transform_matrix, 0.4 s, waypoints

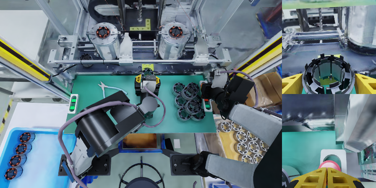R 345 -317 14, 71 4 -70, 0 -100 -6, 0. L 374 -33 44, 100 -6 -7, -6 -100 -2, 59. Camera 92 0 591, 34 0 -94, 0 -100 0
right matrix: 0.704 0.003 0.710 0.345 -0.038 -0.998 0.042 -0.317 0.709 -0.056 -0.703 0.014; gripper: 0.000
left matrix: 0.070 -0.057 0.996 0.374 -0.027 -0.998 -0.055 -0.033 0.997 -0.023 -0.071 0.044; gripper: 0.059

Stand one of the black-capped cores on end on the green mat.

right matrix: 0.722 -0.007 0.691 0.341 -0.044 -0.998 0.036 -0.319 0.690 -0.056 -0.722 0.007
left matrix: 0.062 -0.062 0.996 0.375 -0.021 -0.998 -0.061 -0.033 0.998 -0.017 -0.063 0.045; gripper: 0.018
